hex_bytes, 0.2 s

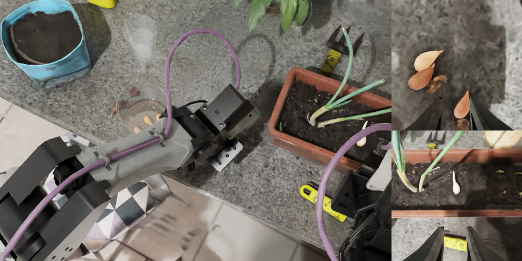R 269 646 149, 28 69 66, 92 0 -40, 20. L 53 827 258, 27 93 24, 69 -1 -73, 24. Camera 854, 0 95 32, 100 0 0

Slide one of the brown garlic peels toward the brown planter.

800800800800800800C588038037F87FB8057F4CC3
